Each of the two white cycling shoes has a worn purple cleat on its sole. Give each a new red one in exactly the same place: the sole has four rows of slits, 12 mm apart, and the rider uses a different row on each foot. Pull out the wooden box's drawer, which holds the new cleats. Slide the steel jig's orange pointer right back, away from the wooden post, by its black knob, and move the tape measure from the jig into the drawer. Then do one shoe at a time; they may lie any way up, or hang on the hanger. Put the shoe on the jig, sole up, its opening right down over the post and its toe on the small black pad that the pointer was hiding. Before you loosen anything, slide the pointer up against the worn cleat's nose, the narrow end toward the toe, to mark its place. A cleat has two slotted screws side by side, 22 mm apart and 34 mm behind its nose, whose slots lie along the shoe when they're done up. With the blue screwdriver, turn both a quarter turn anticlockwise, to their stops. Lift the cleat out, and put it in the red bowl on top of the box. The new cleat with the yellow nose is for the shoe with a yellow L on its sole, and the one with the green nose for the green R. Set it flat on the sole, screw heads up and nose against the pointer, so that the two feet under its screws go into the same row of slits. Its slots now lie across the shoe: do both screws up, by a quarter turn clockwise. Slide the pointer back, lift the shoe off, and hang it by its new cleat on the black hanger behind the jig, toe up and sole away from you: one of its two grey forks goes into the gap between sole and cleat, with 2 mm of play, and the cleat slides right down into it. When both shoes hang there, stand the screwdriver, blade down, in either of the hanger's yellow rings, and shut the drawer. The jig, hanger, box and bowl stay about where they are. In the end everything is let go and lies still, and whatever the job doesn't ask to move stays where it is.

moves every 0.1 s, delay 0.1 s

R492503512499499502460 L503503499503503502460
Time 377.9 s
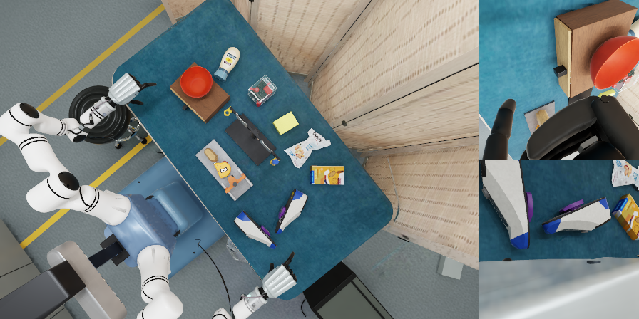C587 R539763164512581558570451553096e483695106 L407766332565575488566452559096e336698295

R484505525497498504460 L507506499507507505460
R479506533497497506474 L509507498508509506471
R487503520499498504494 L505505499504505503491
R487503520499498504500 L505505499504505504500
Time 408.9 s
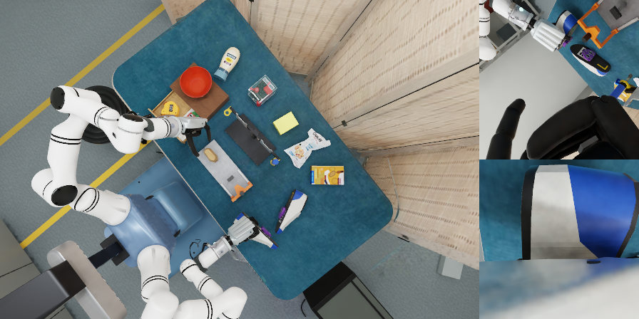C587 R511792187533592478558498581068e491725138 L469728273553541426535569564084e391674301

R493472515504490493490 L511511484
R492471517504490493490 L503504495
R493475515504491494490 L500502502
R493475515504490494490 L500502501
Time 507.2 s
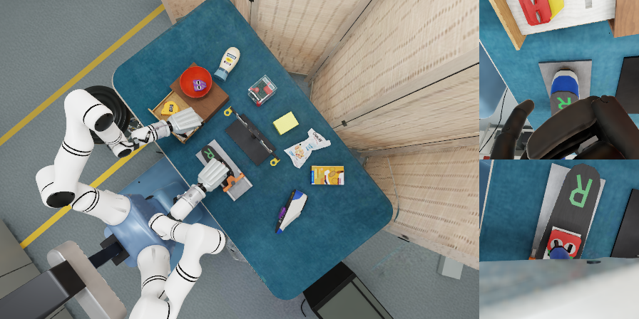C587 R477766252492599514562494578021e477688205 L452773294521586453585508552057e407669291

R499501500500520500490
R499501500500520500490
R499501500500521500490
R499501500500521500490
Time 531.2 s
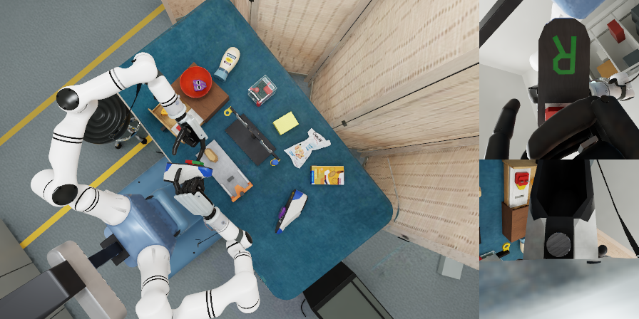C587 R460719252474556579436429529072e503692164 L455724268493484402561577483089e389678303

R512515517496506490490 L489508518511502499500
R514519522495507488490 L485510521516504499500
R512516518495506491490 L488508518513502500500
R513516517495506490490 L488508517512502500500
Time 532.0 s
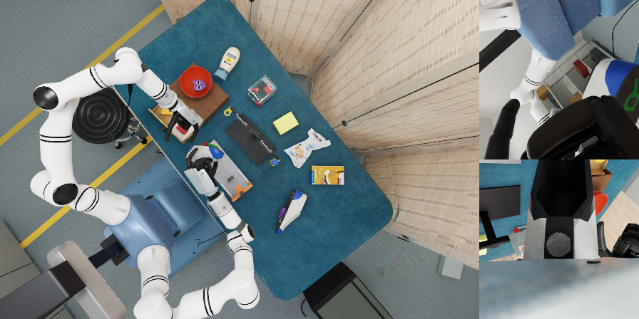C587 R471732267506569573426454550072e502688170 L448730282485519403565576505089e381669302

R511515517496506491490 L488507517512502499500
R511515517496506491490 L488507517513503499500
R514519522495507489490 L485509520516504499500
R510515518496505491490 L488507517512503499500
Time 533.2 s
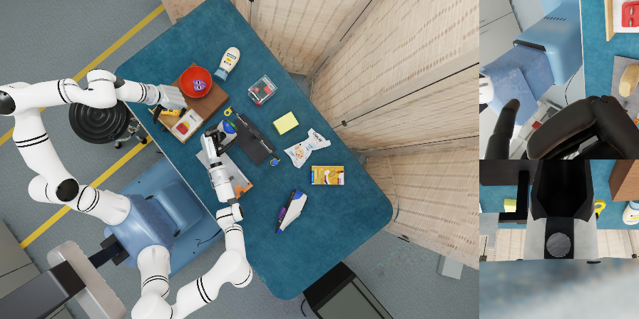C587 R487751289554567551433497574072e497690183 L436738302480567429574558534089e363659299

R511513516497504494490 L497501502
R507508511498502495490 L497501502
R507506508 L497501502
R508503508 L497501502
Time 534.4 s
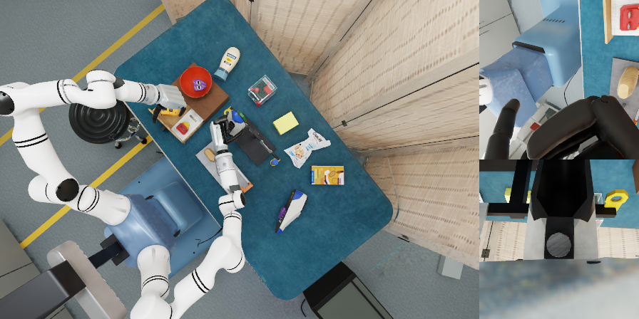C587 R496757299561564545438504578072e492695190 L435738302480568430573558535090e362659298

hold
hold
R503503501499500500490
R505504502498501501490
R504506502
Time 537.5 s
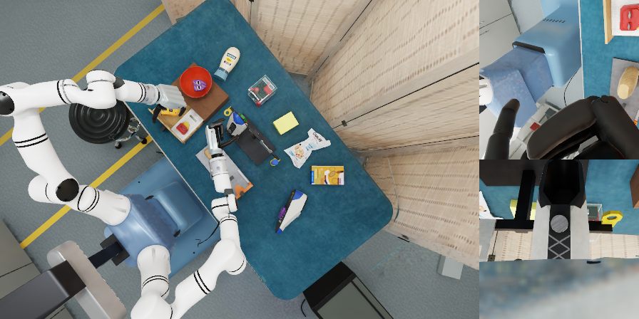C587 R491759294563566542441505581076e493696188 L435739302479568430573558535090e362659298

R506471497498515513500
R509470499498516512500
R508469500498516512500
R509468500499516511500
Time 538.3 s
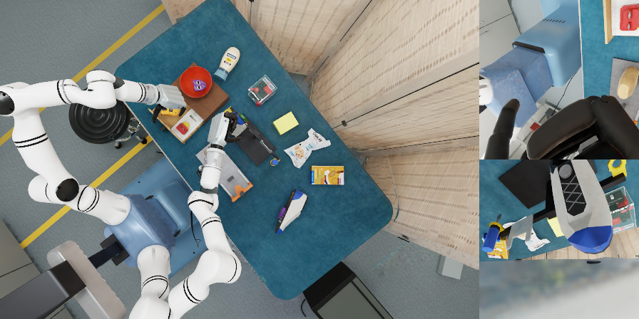C587 R498737292549587510484497599076e488670192 L435739302479568430573558535090e362659298

R512469499500516509500
R512474497500516510500
R512477495501516509500
R512482492501516509500
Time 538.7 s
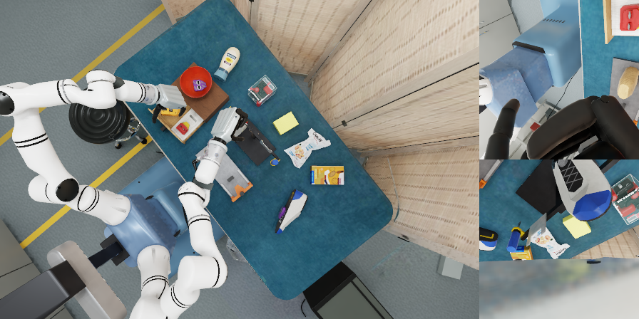C587 R503727291537593499508498600077e479658194 L435739302479568430573558535090e362659298

R513486489502517508500
R514491486503517508500
R514495484504517507500
R515500480504518506500
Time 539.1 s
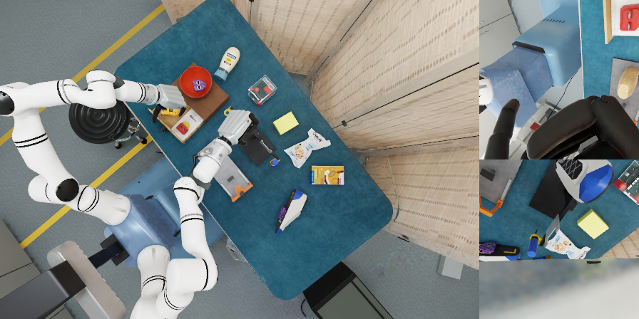C587 R508723286525597495531497595077e475654194 L435739302479568430573558535090e362659298

R515503478504518506500
R513510475505517505500
R512516472505517504500
R513520470504516503500
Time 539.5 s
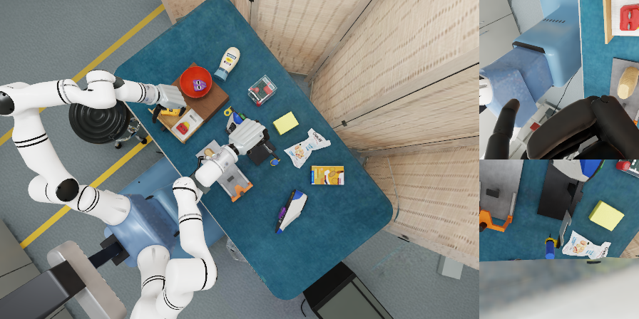C587 R514725277515599498555493583077e474654195 L435739302479568430573558535090e362659298

R514521471504515503500
R510517478503511501500
R509517478503511501500
R510519475504512502500
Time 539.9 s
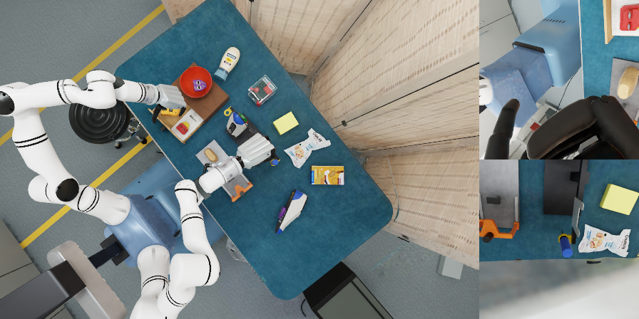C587 R519732266511599503571490570077e476657196 L435739302479568430573558535090e362659298

R510518476502511501500
R510518476503511501500
R510520474505513502500
R510518475502511502500
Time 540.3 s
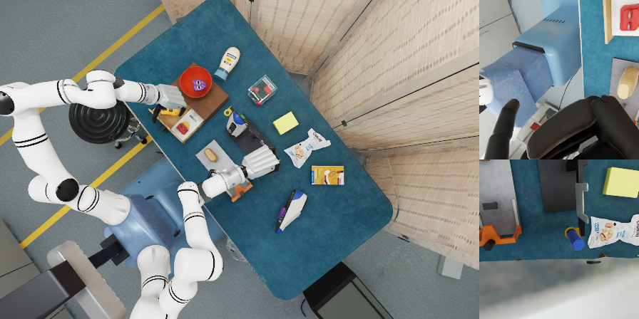C587 R523739257510599508582487556077e478661197 L435739302479568430573558535090e362659298

R509518476502511502500
R511519474505513502500
R510518476503512502500
R510518476503512502500
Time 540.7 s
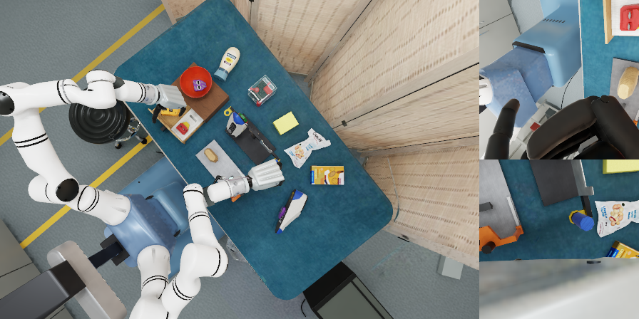C587 R527746247509599513591487540077e480666198 L435739302479568430573558535090e362659298

R510519475505513502500
R509518476503511502500
R510518477503512502500
R512519475505514502500
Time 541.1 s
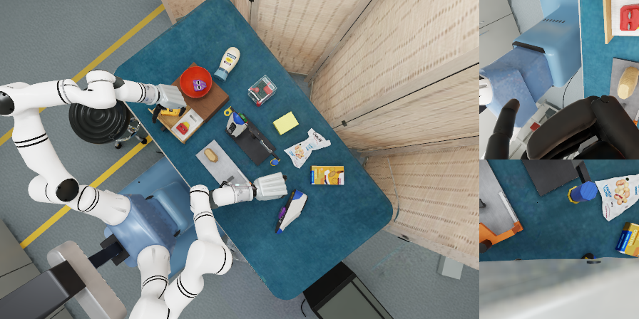C587 R531753238509598517597487523077e483671197 L435739302479568430573558535090e362659298

R509517476503512502500
R509517477503511502500
R511519475505513502500
R509517476504512502500
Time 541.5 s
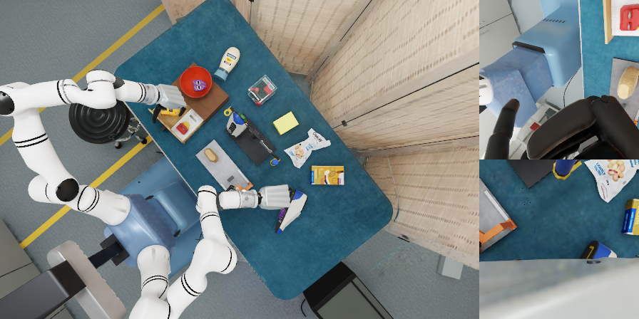C587 R535759229510597523599489505077e486677196 L435739302479568430573558535090e362659298

R509517477504512503500
R511519476505513503500
R510518477504512502500
R508518478504512502500
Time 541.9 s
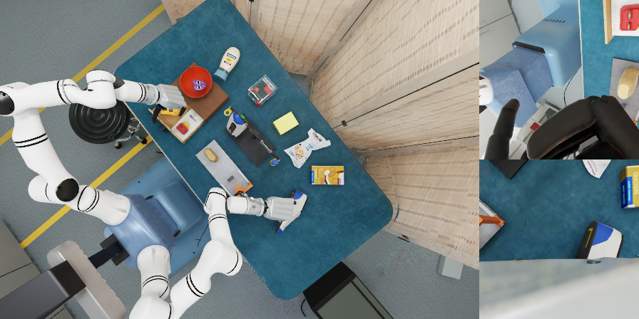C587 R539766219512595527599492486077e490682193 L435739302479568430573558535090e362659298

R509517477504512502500
R509516477504511503500
R505510488503506502500
R503508491502505501500
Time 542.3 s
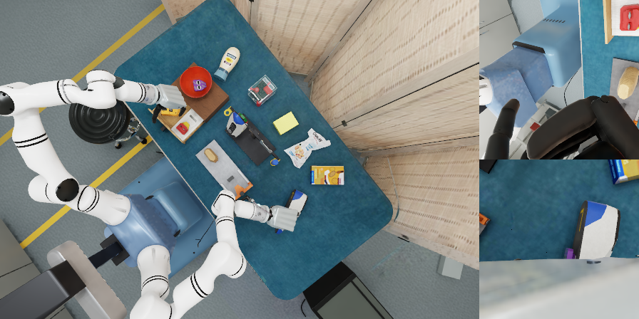C587 R543773211514594531596495471077e493686190 L435739302479568430573558535090e362659298

R504508491502506501500
R504509489502506501500
R503507492502505501500
R502506493501503501500
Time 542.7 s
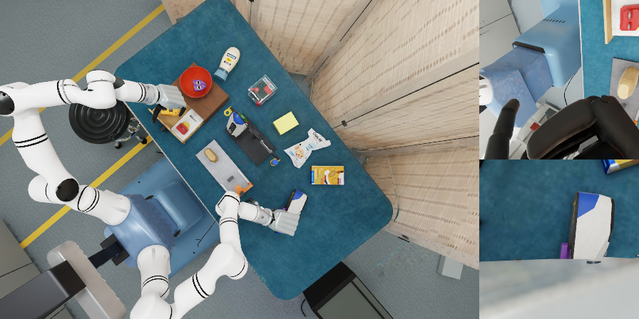C587 R545775207516593532593497464077e494688188 L435739302479568430573558535090e362659298

R501506495501503501500
R501505495502503501500
R502505495502503501500
R502505494501503501500
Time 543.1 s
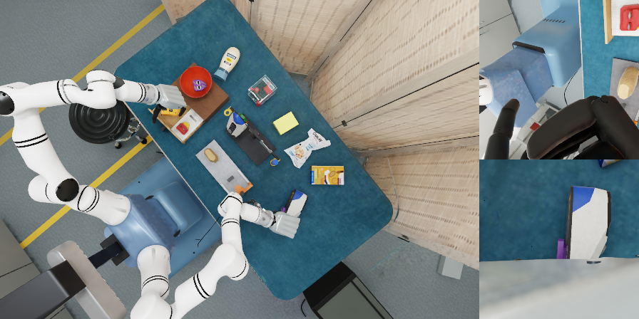C587 R545777204516593534592498460077e495690187 L435739302479568430573558535090e362659298

R501503497
R499502499
hold
hold
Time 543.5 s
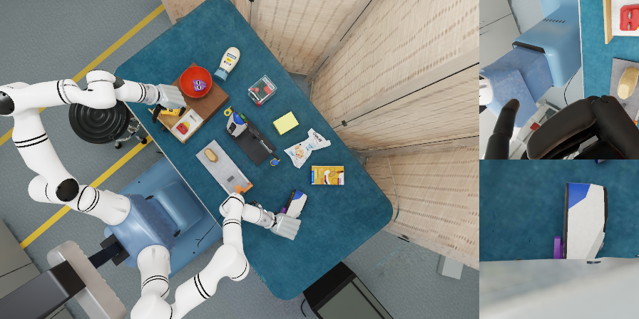C587 R546778203517593534591499458077e495691186 L435739302479568430573558535090e362659298

hold
R503513492502505502506
R507525484504509502506
R506521485503508502505
R504521491502505501500
R505522494502505501500
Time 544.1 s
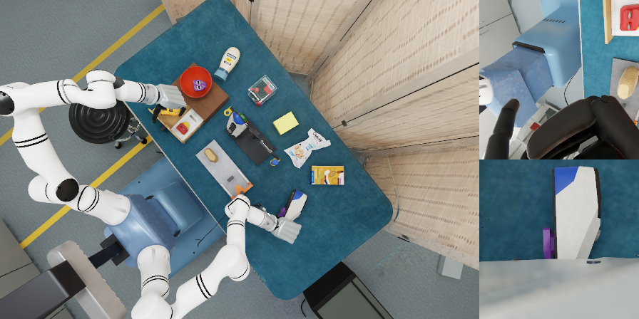C587 R548785198518592536586503449080e496696184 L435739302479568430573558535090e362659298

R502518495501503501500
R502514499
R501514502
R500515501
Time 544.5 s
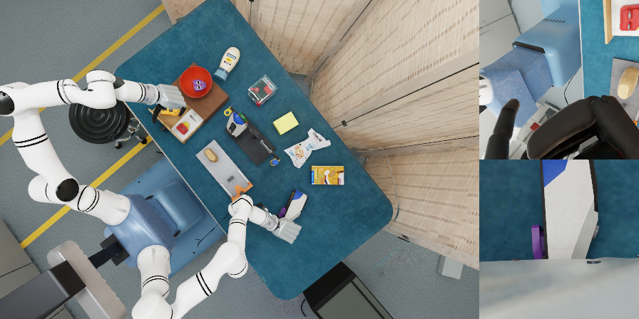C587 R549792197519591537584504446080e494702185 L435739302479568430573558535090e362659298

R500509501
R501507500
R502507501
R501508501
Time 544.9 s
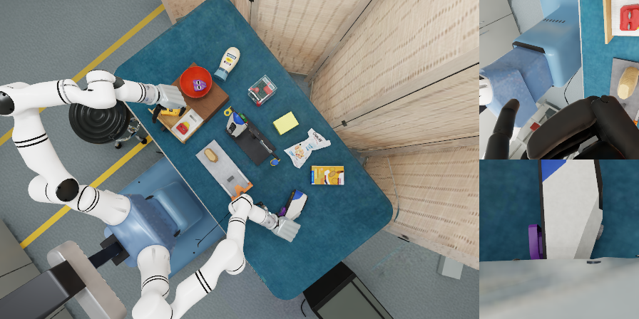C587 R549796198519591537584504446080e493705185 L435739302479568430573558535090e362659298

R501507501
R501507500
R501507500
R500505501
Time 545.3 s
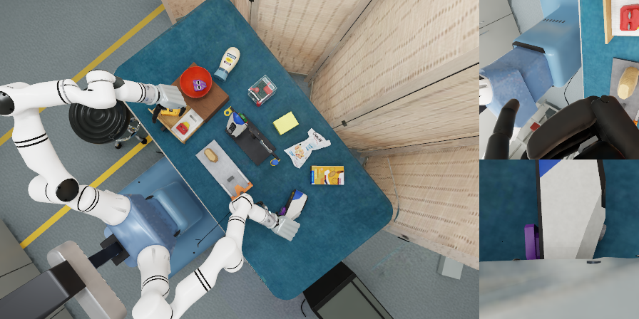C587 R550799198519591537584504446080e492708186 L435739302479568430573558535090e362659298

hold
hold
hold
hold
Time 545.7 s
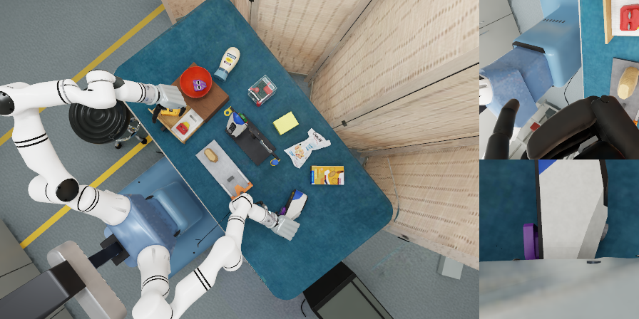C587 R550800198519591537584504446080e491710186 L435739302479568430573558535090e362659298

R500499500500500500460
R500500500500500500460
R500500500500500500460
R500499500500500500460
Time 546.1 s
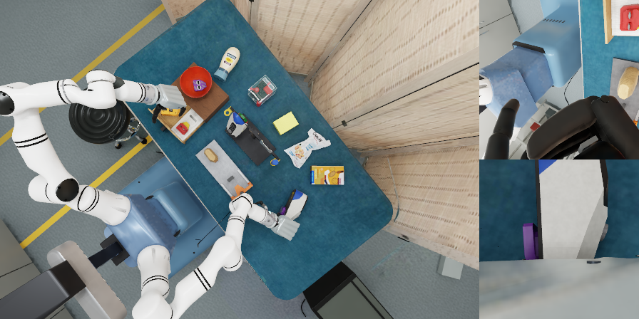C587 R550800198519591537584504446061e491710186 L435739302479568430573558535090e362659298

R500499500500500500460
R500500500500500500460
R501493500
R500486500
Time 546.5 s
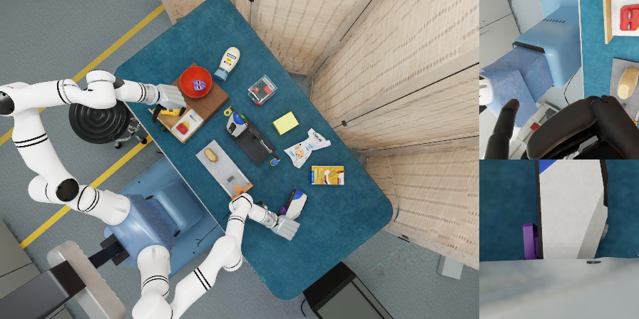C587 R549800198518591537584504447061e491709186 L435739302479568430573558535090e362659298

R502481500
R502480500
R502487500
R501494499
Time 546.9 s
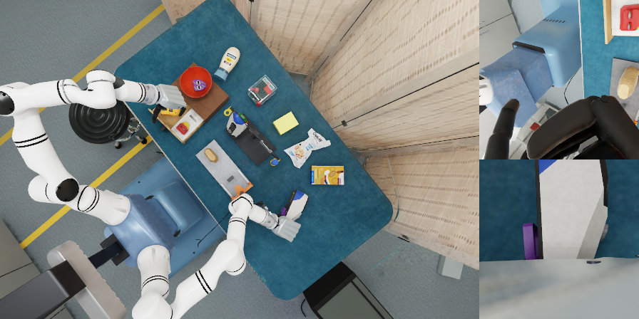C587 R549794198518591537584504447061e493704185 L435739302479568430573558535090e362659298

hold
hold
R502499499
R502499499
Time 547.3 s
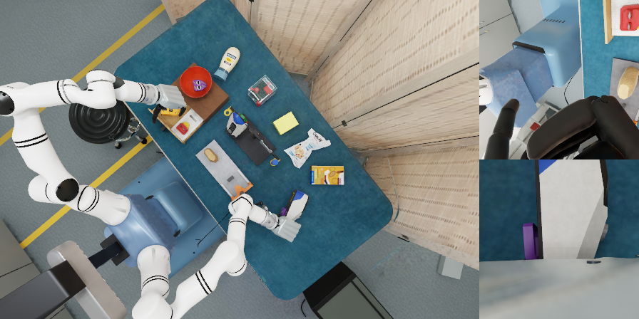C587 R549793198518591537585504447061e494702184 L435739302479568430573558535090e363658298

R491496502502499504490 L512498491503503497500
R481492506504497509490 L525495483507506494500
R477490507505496511490 L531493478509508492500
R487494504503497507490 L518496488506505495500
R486494504503497507490 L517497488506505496500
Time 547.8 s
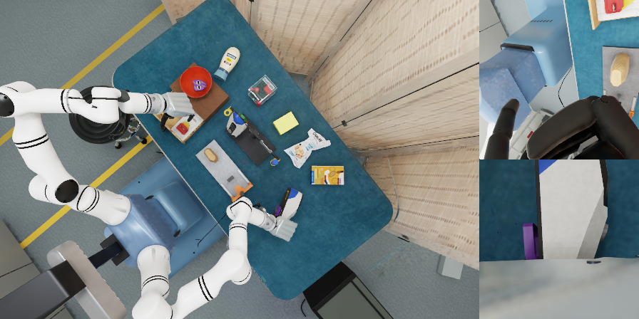C587 R543791200507591542585516450061e498696181 L444737296481575436580550534090e365656297

R481493506504496509490 L524497485507505494500
R477491508505496511490 L531494478509509492500
R486494505503498507490 L518497487506506495500
R487492506503497507490 L517497486506506496500e511503502
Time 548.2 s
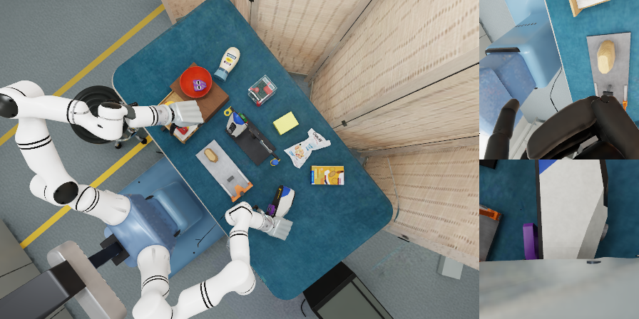C587 R536788203495589546585529455061e500689176 L453735290484582445586539533090e370655297

R483489508504496510490 L523497484507506494500e517505503
R480486511506496511490 L530495477509509492500
R482482513507496511490 L529495477510509492500
R482479515507496512490 L527497477510509492500
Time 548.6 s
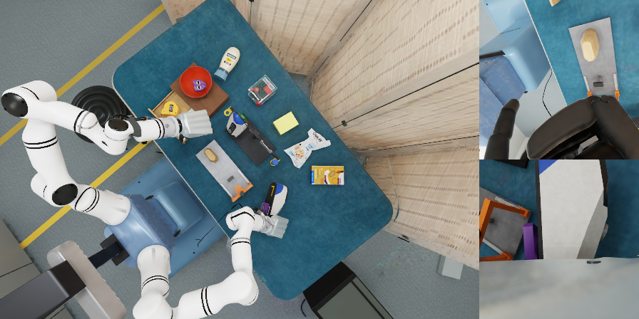C587 R529784206480584550582542462061e502684171 L463733283488588454592528529090e376656297

R486480514506497510490 L523498481509508493500
R488478516507497510490 L521499482509507493500
R487474518507497512490 L521499481510507492500
R491474519507498510490 L518499482509508493500
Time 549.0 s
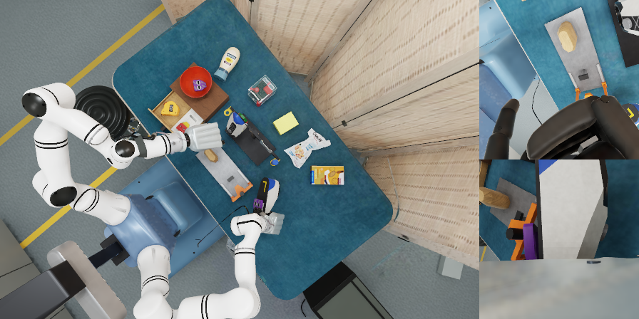C587 R522775211463575555576558471061e502678165 L472732275495594466596513523090e386659297

R493474520507499510490 L516500483509508493500
R490473520507498512490 L516501483509507492500
R492474520507498510490 L515501482508507493500
R489477521508498511490 L513501483509507493500
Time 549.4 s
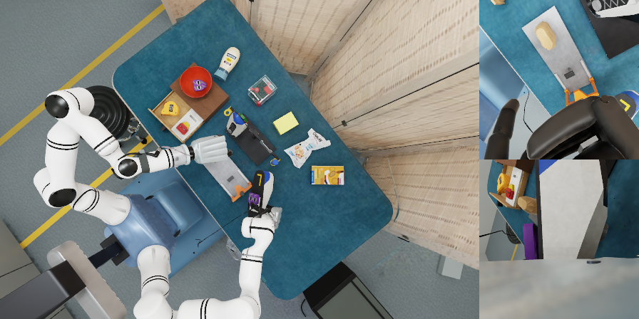C587 R517765219450563559567572480061e502674163 L479732267503598478599500513090e395664296

R484478522508497513490 L513502481510508491500
R488483519506498510490 L509503484508507493500
R484487519506498511490 L509504484509507493500
R477487522508496514490 L512503482511508491500
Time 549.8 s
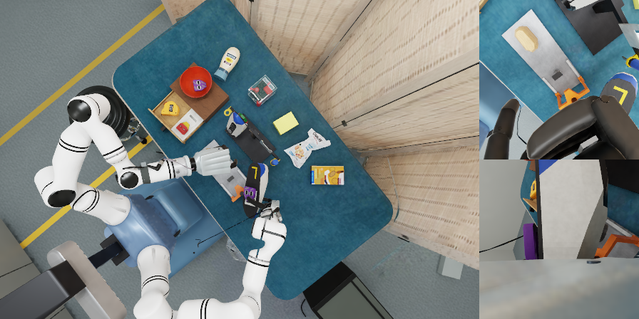C587 R513757226438549561556582490061e502675163 L484732261513599490599488503090e403671294

R482491519506497511490 L508503483507507494500
R483495517505497509490 L507503486507506494500
R480496518506496510490 L509502487508506492500
R477495519506496511490 L508504484508506493500
